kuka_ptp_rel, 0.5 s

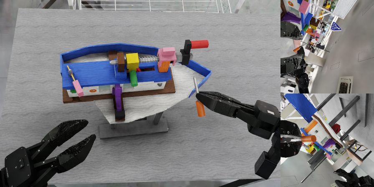R joints -6 -88 41 -112 76 3 -41, 409 -206 257, 46 88 -11, -61 40 68, 6. L joints -19 67 -81 -120 66 -44 -20, 324 50 296, 48 -84 24, -84 -36 39, 36. Camera 153 3 867, 40 -10 -91, -6 -99 8

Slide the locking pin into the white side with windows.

R: PTP_REL {A1 3.30, A2 13.41, A3 3.39, A4 -9.11, A5 10.06, A6 15.43, A7 5.22}
R: GRIP(0.0)
L: PTP_REL {A1 9.31, A2 -13.41, A3 1.79, A4 6.27, A5 -2.75, A6 -9.95, A7 1.08}
L: GRIP(36.2)
